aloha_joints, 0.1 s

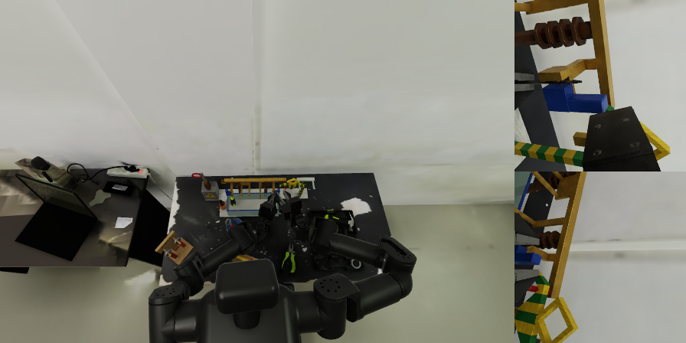R joints -44 -71 78 -131 -69 -2 -45, 458 -168 260, 90 27 -35, 29 -96 0, 25. L joints -25 10 -63 -88 31 12 37, 491 -138 157, 88 -40 -25, -42 -91 0, 3. Camera 44 -28 1300, 46 -3 -89, -6 -100 0
[-0.443, 0.166, -1.096, -1.532, 0.534, 0.210, 0.640, 0.03, -0.773, -1.245, 1.354, -2.291, -1.204, -0.038, -0.777, 0.23]

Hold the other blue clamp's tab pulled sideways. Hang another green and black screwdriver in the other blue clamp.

[-0.443, 0.166, -1.096, -1.531, 0.534, 0.210, 0.640, 0.00, -0.771, -1.255, 1.353, -2.299, -1.208, -0.043, -0.779, 0.23]
